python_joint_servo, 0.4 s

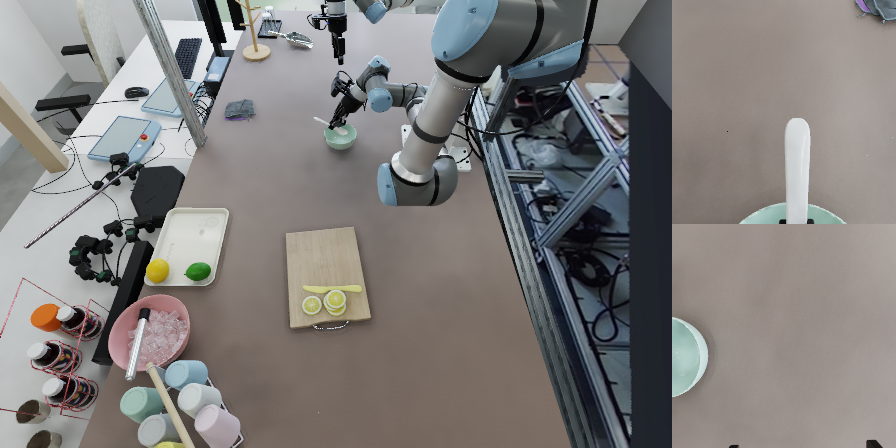R joints 48 -74 121 -92 130 46, 407 -258 225, -5 21 -98, 22 -95 -22, 87. L joints -15 -136 -93 -92 -67 -79, 426 -10 97, 56 -1 -83, -1 -100 0, 14. Camera 374 1117 1004, 2 -58 -82, -100 -3 0
right.servo_j([0.830, -1.299, 2.106, -1.604, 2.276, 0.807])
right.gripper.move(0.087)
left.servo_j([-0.267, -2.373, -1.626, -1.600, -1.162, -1.385])
left.gripper.move(0.014)

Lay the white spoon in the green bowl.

left.servo_j([-0.259, -2.366, -1.569, -1.659, -1.155, -1.391])
left.gripper.move(0.000)
